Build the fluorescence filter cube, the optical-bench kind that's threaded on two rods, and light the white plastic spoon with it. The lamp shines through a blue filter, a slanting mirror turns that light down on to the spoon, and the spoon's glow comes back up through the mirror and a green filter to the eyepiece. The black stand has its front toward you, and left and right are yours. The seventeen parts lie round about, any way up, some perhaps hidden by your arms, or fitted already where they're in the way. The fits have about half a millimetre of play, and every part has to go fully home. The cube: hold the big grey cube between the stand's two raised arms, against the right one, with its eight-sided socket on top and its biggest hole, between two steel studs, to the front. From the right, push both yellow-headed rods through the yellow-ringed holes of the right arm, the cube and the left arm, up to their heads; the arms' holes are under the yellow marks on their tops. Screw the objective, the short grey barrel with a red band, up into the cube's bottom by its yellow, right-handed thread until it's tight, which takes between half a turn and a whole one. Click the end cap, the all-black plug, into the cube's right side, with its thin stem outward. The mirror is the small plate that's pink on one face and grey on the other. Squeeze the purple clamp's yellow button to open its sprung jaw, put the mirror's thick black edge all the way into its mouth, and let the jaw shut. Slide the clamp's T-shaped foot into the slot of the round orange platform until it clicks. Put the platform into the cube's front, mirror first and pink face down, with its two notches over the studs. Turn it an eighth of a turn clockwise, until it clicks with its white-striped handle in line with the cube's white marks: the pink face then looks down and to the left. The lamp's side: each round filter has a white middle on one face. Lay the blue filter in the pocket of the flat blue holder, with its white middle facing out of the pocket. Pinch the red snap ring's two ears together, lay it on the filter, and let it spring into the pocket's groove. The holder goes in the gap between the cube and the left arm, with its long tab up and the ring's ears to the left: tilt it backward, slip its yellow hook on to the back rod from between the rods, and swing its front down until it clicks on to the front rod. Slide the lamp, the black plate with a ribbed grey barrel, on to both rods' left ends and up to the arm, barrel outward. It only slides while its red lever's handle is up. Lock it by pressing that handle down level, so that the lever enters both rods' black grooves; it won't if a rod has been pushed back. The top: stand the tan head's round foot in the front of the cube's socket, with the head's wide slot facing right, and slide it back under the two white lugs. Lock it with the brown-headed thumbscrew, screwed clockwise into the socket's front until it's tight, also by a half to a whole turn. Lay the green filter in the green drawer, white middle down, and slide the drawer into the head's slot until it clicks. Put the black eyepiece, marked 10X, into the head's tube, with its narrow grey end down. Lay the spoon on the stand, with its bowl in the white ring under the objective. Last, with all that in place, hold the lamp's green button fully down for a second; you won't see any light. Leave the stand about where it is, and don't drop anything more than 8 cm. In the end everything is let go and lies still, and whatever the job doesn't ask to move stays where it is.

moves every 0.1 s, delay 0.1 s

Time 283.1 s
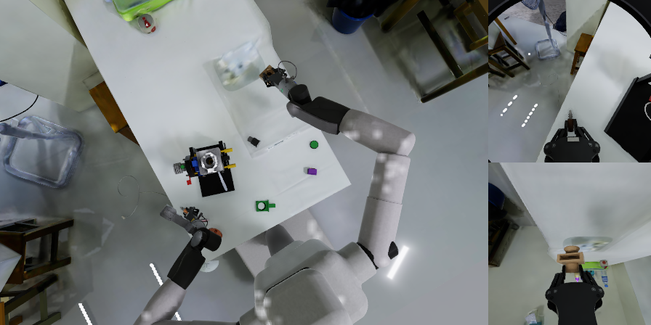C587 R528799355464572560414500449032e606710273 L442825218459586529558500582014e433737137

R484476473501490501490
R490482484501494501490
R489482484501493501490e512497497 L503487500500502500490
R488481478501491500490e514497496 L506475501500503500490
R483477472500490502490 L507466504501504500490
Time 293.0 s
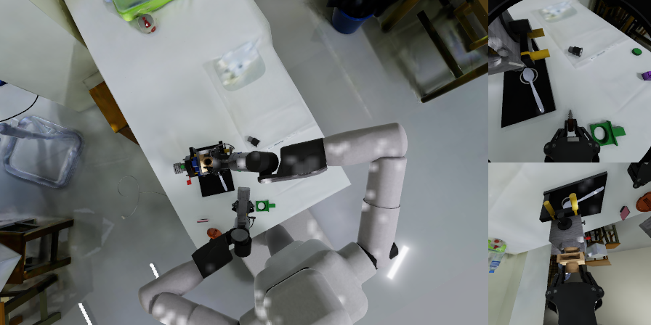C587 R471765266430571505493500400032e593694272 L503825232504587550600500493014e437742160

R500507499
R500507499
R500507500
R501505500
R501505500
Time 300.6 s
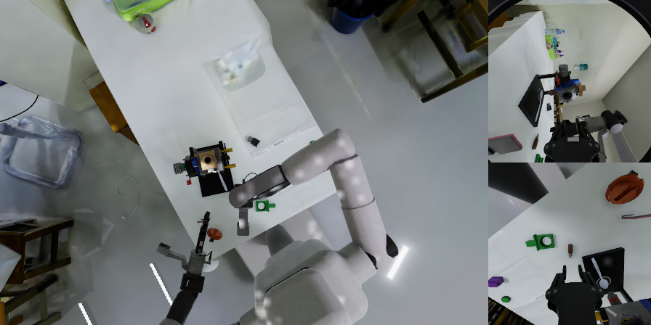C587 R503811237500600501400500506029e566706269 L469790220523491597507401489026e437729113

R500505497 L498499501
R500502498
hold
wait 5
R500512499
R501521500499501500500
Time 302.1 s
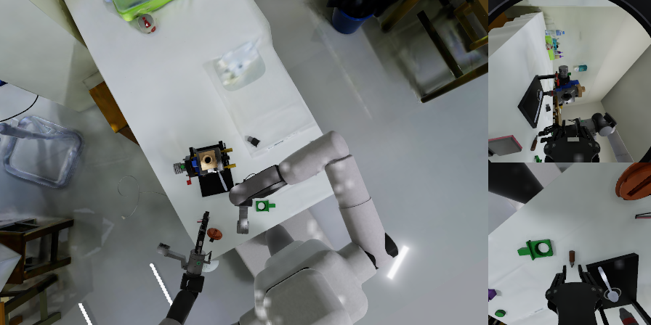C587 R504822236501600500400501508029e564713269 L469790220523490597506401488026e437729113

R500509500
R500508500
R500508500
R500508500
R500506500
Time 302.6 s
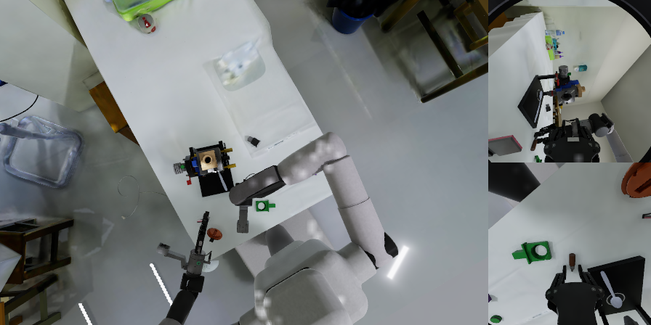C587 R504826236501600500400501508029e563716268 L469790220523490597506401488026e437729113

R500503500500500500471
R500500500500500500471
R500500500500500500484
R500500500500500500490
R500500500500500500490
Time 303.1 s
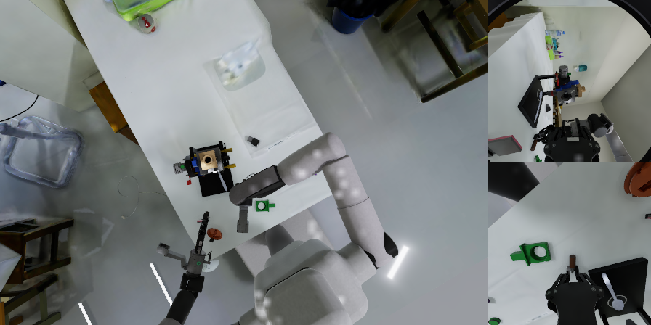C587 R504827236501600499400501508012e564716268 L469790220523490597506401488026e437729113

R500500500500500500490
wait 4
R497478501501500502490
R494455501501500504490
R482455502503501512490
R475469504505502518490
R477477501505502518490
R476477500505502518490
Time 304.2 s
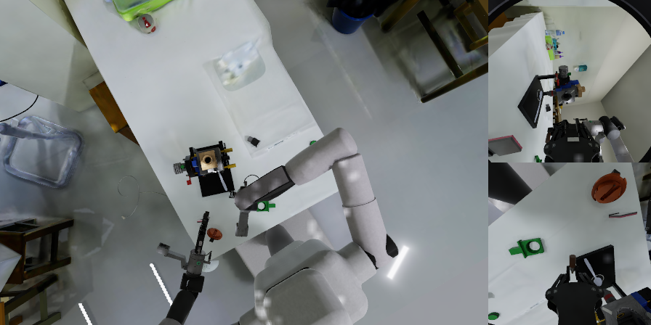C587 R497812237483598505402483510012e569710271 L469790220523490597506401488026e437729113

R476477499505502518490
R477477499504502518490
R477479498504501518490
R477479499504502518490
R478480498504502518490
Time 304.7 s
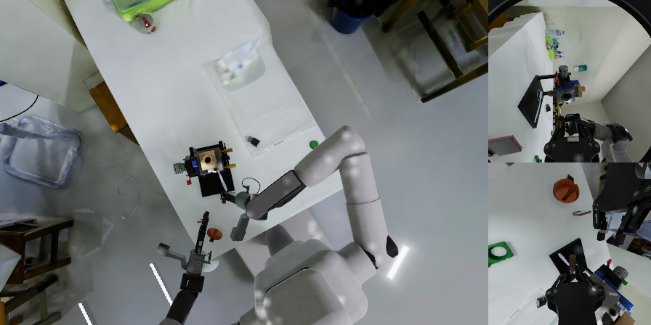C587 R484800237452586515414450511012e574711272 L469790220523490597506401488026e437729113

R478479498504502518490
R479480497504502517490
R478480497504502517490
R488490496502500510490
R497499496
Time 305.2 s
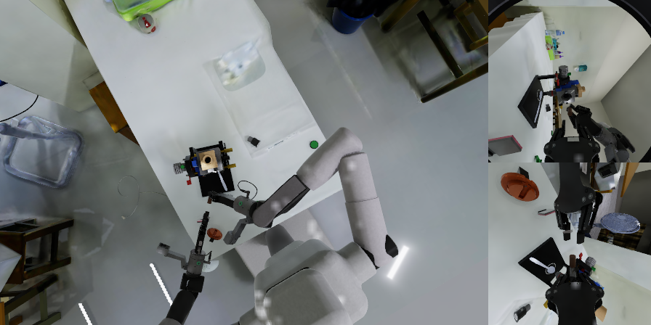C587 R472789238429566524434425508012e576718272 L469790220523490597506401488026e437729113

hold
hold
hold
L503499509
L504497517
L505495519
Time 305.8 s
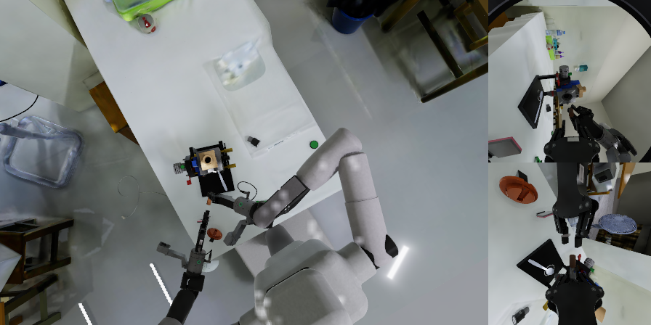C587 R472789237427565523435424508012e576719272 L469790222522490597506401489026e437730113

L504496515
L503497512499500500500
L502498510
L502497508
L502498507e503507498
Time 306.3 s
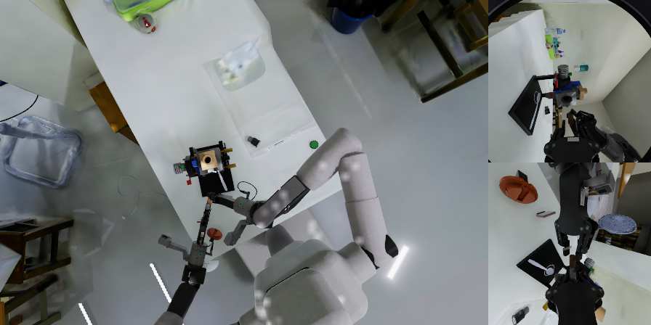C587 R472789237427565523435424508012e576719272 L471789228523491597506401490026e436732116

L502499507e503507497
L502500506
L502500505
L501500503500500500473
L500500502500500500473
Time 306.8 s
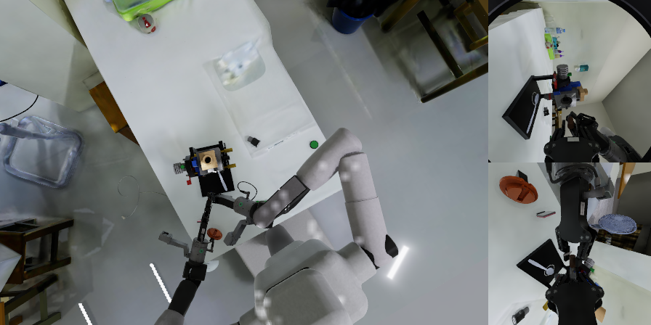C587 R472789237427565523435424508012e576719272 L471788232522491597506401489021e437734116

L500500501500500500485
L500500500500500500487
L500500500500500500487
L500500500500500500487
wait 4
R500500500500500500516
R500500500500501500516
R500500500500500500513
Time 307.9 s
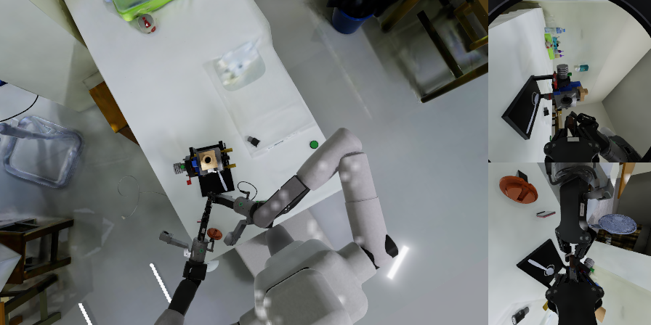C587 R472789237428565523435424508018e576719272 L472788232523491597506401489014e437734116

hold
hold
hold
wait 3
R512490497499501500500
R523481494498501500500
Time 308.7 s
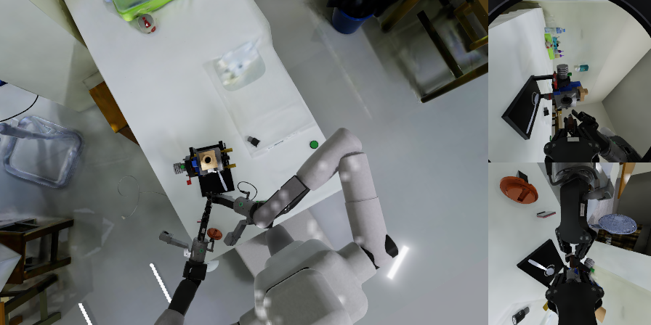C587 R473789237428565523435425508026e577720273 L472788232523491597506401489014e437734116

R527477492497501501500
R518490502492504504500
R511504510486507506500
R513514515482509506500
R515516516482509505500
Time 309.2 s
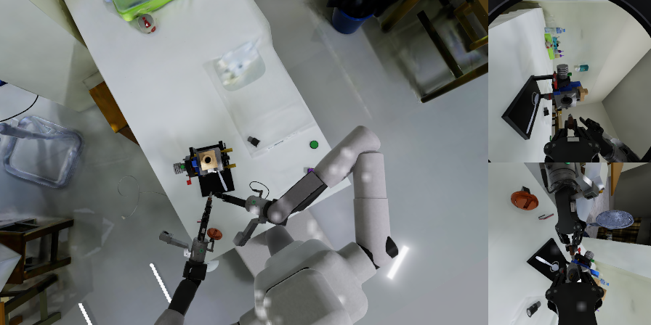C587 R481784237425563518441423523026e592722274 L472788232523491597506401489014e437734116

R520517519482510504516 Le503503495
R522517520482510503516 Le504504495
R527517522483510501510
R529516523484509501500
R521511516490507500500
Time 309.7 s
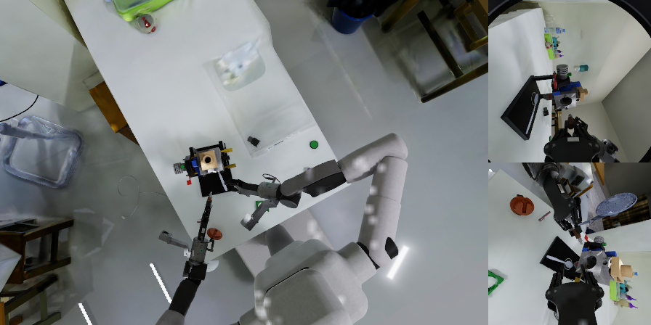C587 R491791246423563510451432555041e614729269 L471788232522491597506401489014e438735115

R523511515491507499500
R526510513488507500500
R526511515489507499500
R527511514490507498500
R531511513489508498500
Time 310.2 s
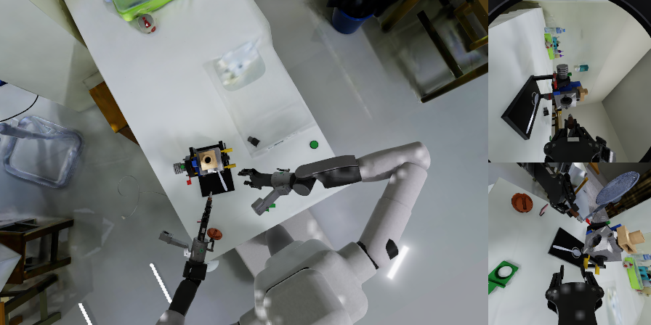C587 R503796252424565506458444572041e629727263 L472788232522491597506401489014e438735115

R532511513490508498500 Le503503495
R533512512490508497500 Le504504495
R535512510490508497500
R536512510490508497500
R537512507490508496500
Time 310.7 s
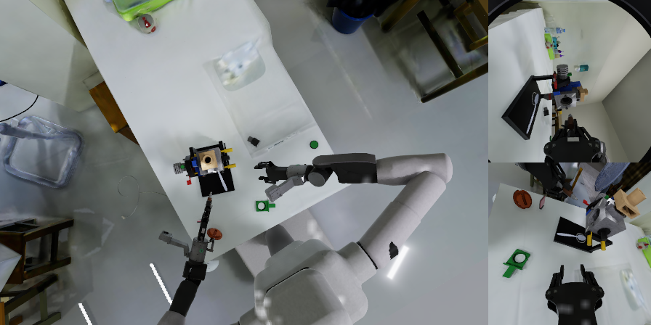C587 R519801258427568503467460586041e641722255 L471788232522491597506401489014e439736113

R538511506490509496500
R538510505491509496500
R524507503494505497500
R524507501494505497500 L502496505500496504490
R531508501493507497500 L503493510499492507490
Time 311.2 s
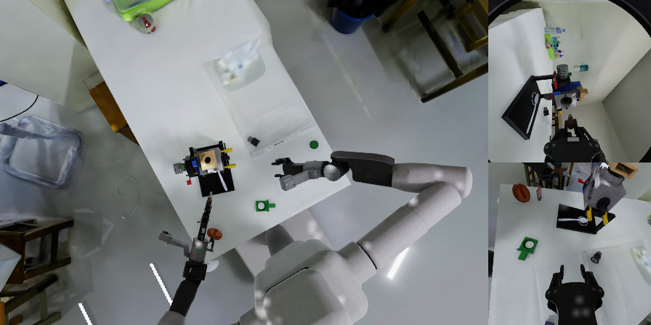C587 R535805260431572502477475594041e650717246 L471788232521492597508401490014e439736113

R538510501492509496500 L507489512499491507490
R526507500494506497500 L506492508499494504490e504506496
R526506499495506497500 L506491508499495504490e505508497
R532506498494508496500 L503492509499492506490
R538508497492509495500 L506488512499491507490
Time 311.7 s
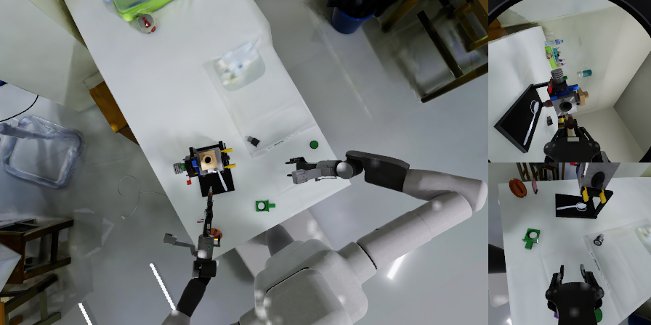C587 R549808261435576502488486598041e655712238 L472785237508496600521402495014e440739113

R525506497495506497500 L506492508499494504490
R526506498496506496500 L507491508500494504490
R532506496495507495500 L505492510499492507490
R536506495494508495500e505482484 L507489512499492506490
R525505495496506497500e502485491 L505492508500494504490
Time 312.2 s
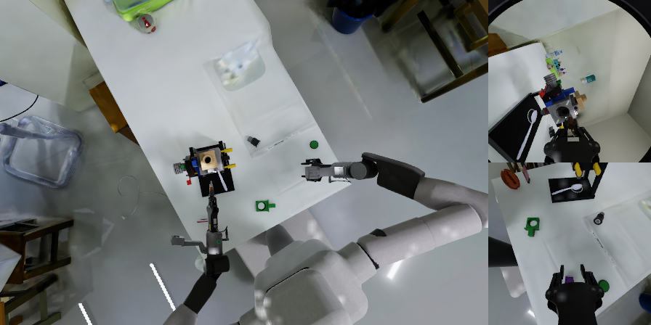C587 R565811260441581503500496600041e659707229 L474781242494499600533406501014e441744117

R522505496498504496500 L505493507500495503490
R521504497498503495500 L504495506499495504490
R519502498498503496500 L505493506500496503490
R514501498499503497500 L504495505500497502490e506511503
R512502497499502497500 L503496504500498502490e507511500
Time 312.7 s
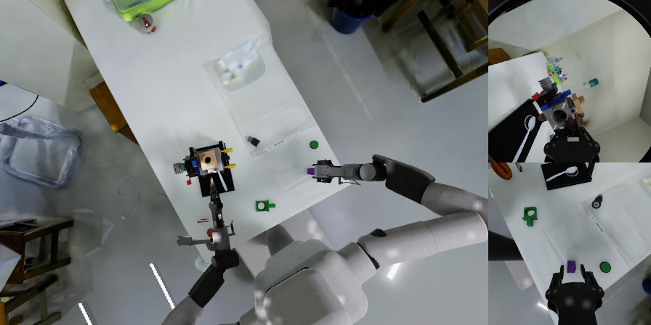C587 R575812259446584504507500600041e660702224 L476779245485500599540408506014e442750122

R510502497 L502498502499498501490
R508502498499501498500 L502498502499498501490
R508502498 L502497503500498501490
R508502498499502498500 L502497503500498501490
R508502498 L501497502500498502490e507509498
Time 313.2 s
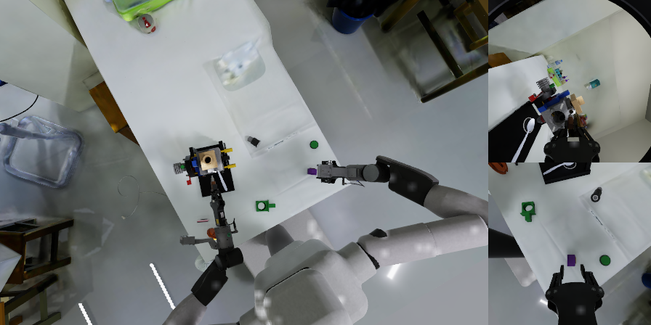C587 R579813259449586504509500600041e661700222 L476778247481500598542410508014e444753123

R506501498 L501498502e508509495
R503501498
R502501498e498496503
Re498496504
hold
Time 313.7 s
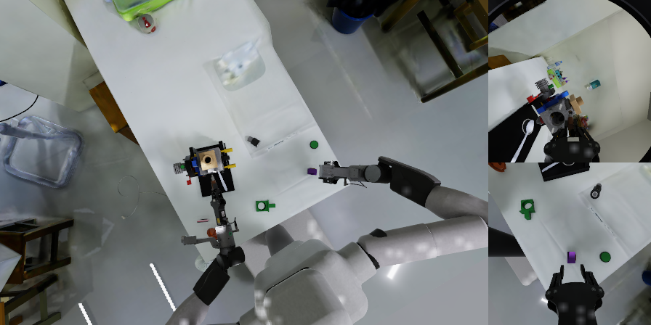C587 R581813258450586505510500600041e660699222 L477777247480500598543410509014e446756122

hold
hold
hold
L500500502
L499500505
L498499507501499500490
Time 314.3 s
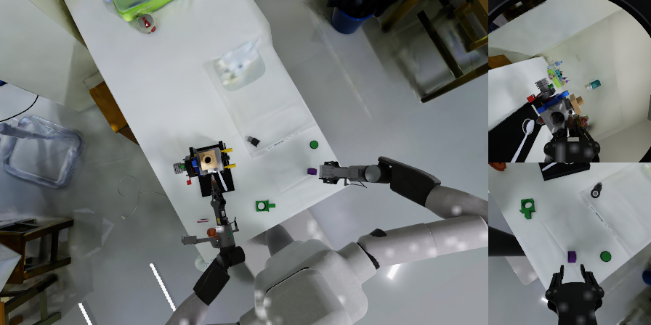C587 R581813258450587504510501600041e660698222 L477777248480500598543410509014e446756122

L498499508e507510501
L499499508e508510500
L498501503
L498500503
L499500506
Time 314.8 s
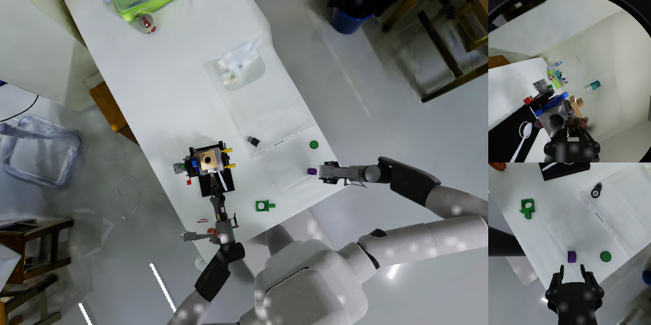C587 R581813258450587504510501600041e660698222 L476777251479499598543410509014e448759123

L499499507
L499499504e505505500
Le505504498
L500500500
hold
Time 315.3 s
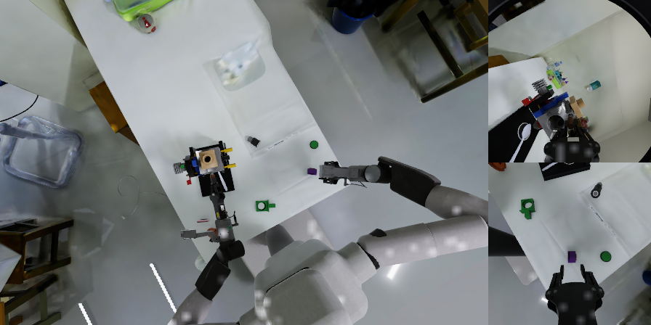C587 R581813258450587504510501600041e660698222 L476777252479499598543410509014e449760123

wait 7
L500500499
hold
hold
hold
hold
hold
hold
L500500501
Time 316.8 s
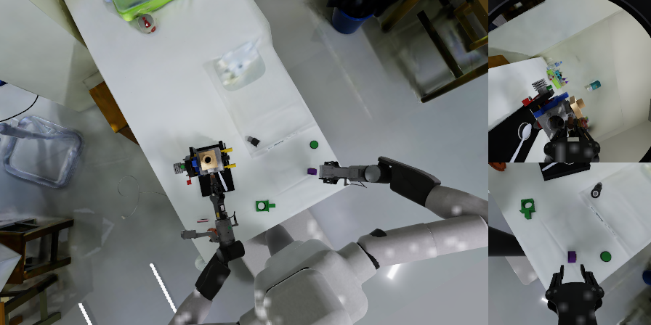C587 R581813258450587504510501600041e660698222 L476777252479499598543410509014e449760123

L500500503
L499500504
L500500500
L500500500
hold
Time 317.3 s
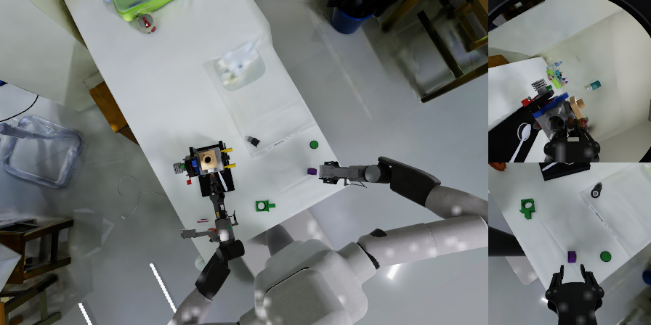C587 R581813258450587504510501600041e660698222 L476777253479499598543410509014e449761123

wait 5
L500500500498500508490
L500500502497500516490
L500500503496500519490
L499500504496500519490
L499500504496500519490
L500501503496500519490
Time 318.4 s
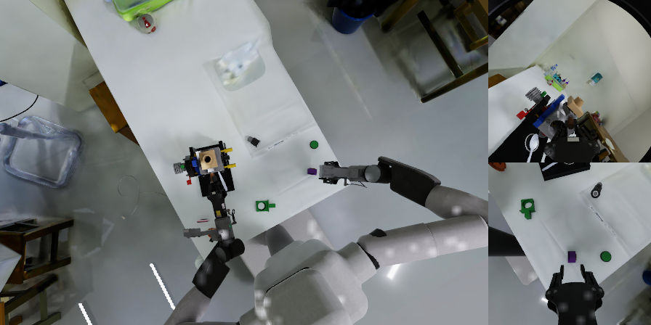C587 R581813258450587504510501600041e660698222 L476777254479499598567427514014e448760125

L500501502496501519490e502501499
L500501500496501519490e502501497
L500501498496500518490
L500501498496500518490
L500500499496500519490
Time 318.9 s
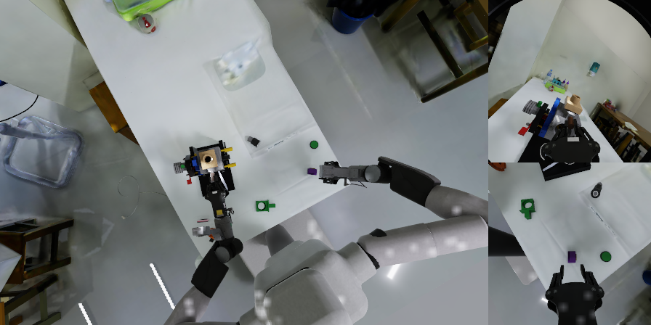C587 R581813258450587504510501600041e660698222 L476777254480499598588456518014e448760126

L499500501496500519490
L499500503496500519490
L499500504496500519490
L499501504496500519490
L499501502496500519490
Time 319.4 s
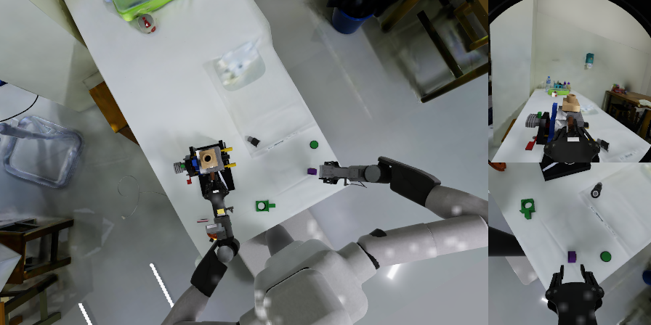C587 R581813258450587504510501600041e660698222 L476777255480499598598491520014e446758127

L499501500496500519490e500500498
L499501499496500519490e500499497
L499501499496500518490
L499501499496500519490
L499501500496500519490
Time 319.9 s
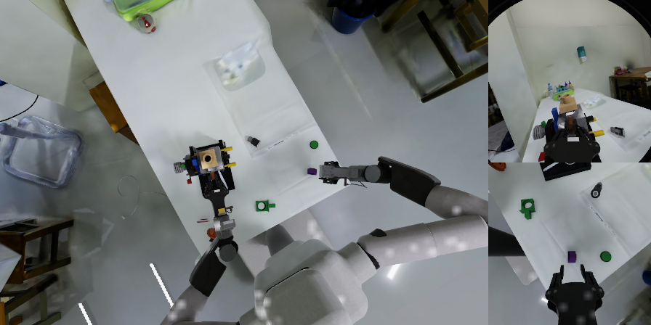C587 R581813258450587504510501600041e660698222 L476777255481499598594527519014e446758127

L499501502496500519490
L499501502496500519490
L499501501496500519490
L499501500495500519490
L499501499495500519490
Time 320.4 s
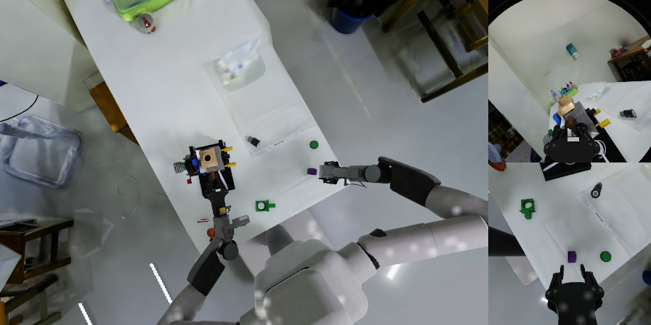C587 R581813258450587504510501600041e660698222 L475777255481499598579559516014e444756129

L499501499496500519490e499498498
L499501499496500519490e500499498
L499501500496500518490
L499501500496500518490
L499501500496500519490
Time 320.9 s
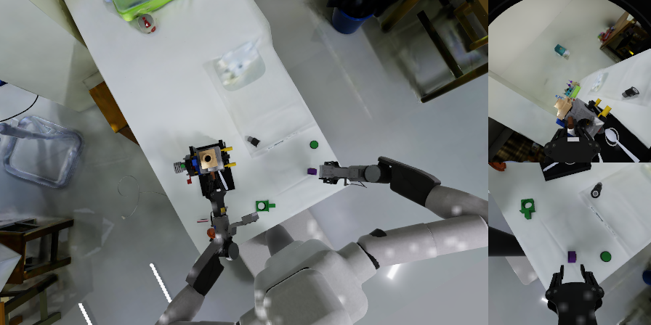C587 R581813258450587504510501600041e660698222 L475777255481499598553584511014e443754129

L499501500496500519490
L499500501495500519490
L499500501495500519490
L499501500496500519490
L499501500496500519490
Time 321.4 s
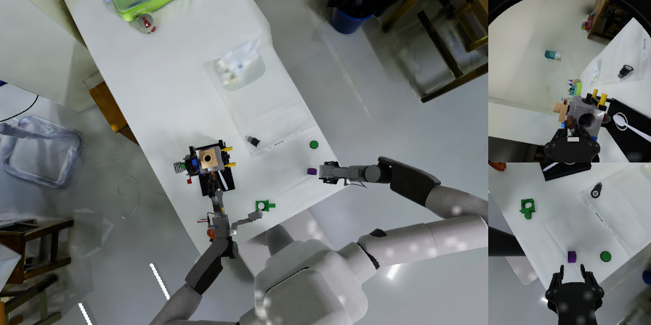C587 R581813258450587504510501600041e660698222 L475777255481500598521598504014e440751132

L499501501496500519490
L499501501496500519490
L499501500496500519490e496494505
L499501501495500519490e496494505
L499501502495500518490
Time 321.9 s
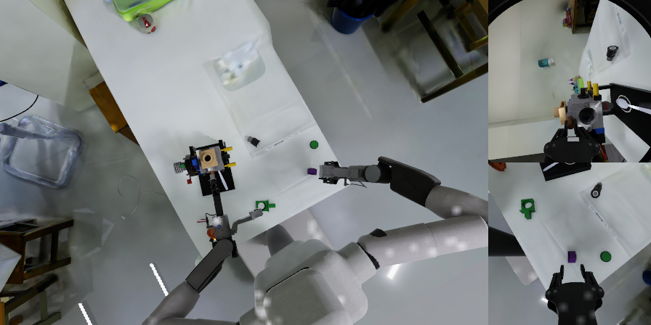C587 R581813258450587504510501600041e660698222 L475777256481500598485599497014e437748136

L499501501496500518490
L499501500496500519490
L499501500496500519490
L499501501495500519490e496493508
L499501501495500520490e498495504
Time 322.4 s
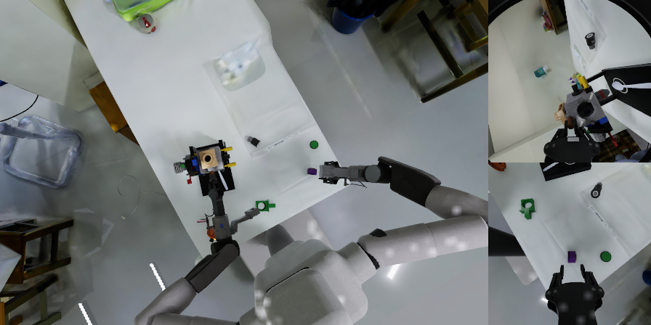C587 R581813258450587504510501600041e660698222 L475777256481501598452587490014e434742142

L499502500496499518490
L499501500496500518490
L499501501496500519490
L498501502496500519490e501503494
L498501504495500519490e503507491
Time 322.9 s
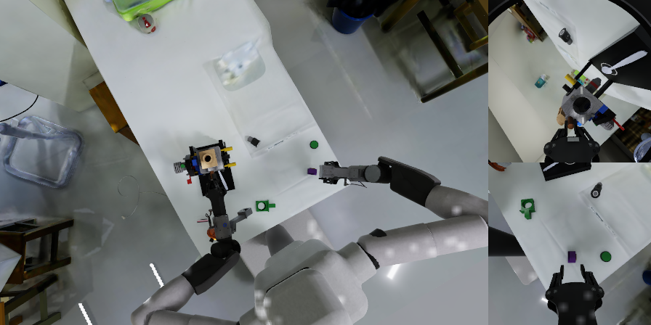C587 R581813258450587504510501600041e660698222 L475777256481501598425564485014e433739145

L498502501495499519490
L498502499496499519490
L498501499496499519490
L498501501495499519490
L498501503495500518490
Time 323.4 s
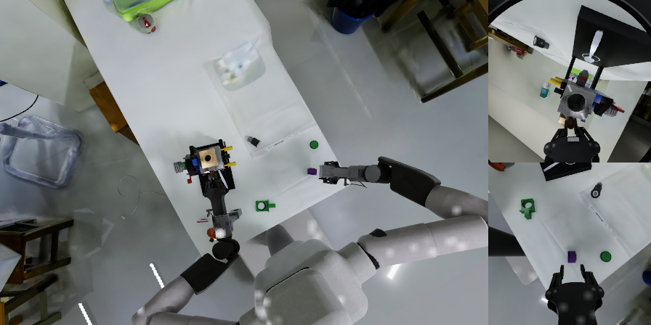C587 R581813258450587504510501600041e660698222 L475777256480501598407532481014e433740143

L498501502497500510490
L498502500499499503490
L498502498
L498502498
L500500500
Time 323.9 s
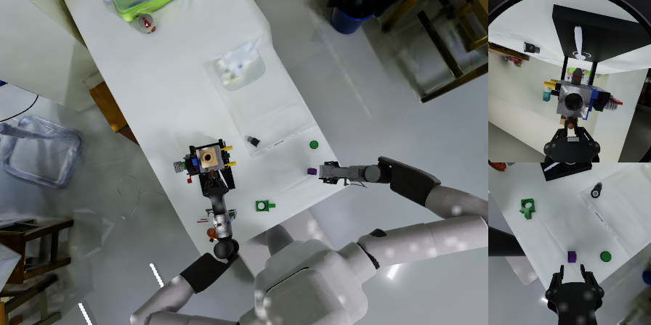C587 R581813258450587504510501600041e660698222 L475776257480501598404520480014e433739144

hold
hold
hold
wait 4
L500500500499500507490
L500500500497501514490
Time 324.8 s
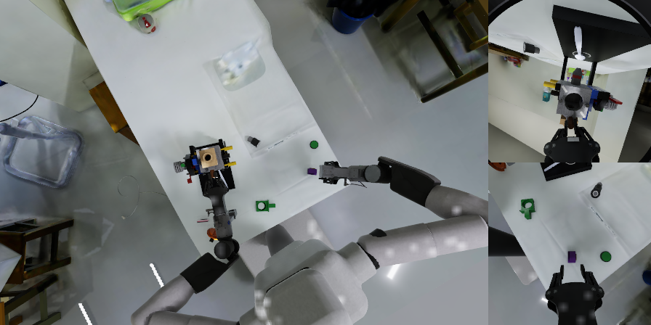C587 R581813258450587504510501600041e660698222 L475776257480501598404518480014e433739145

L500500500496501516490
L500500500497500516490
L500500500497500516490
L500500500496500516490
L500500500496500517490e500501499
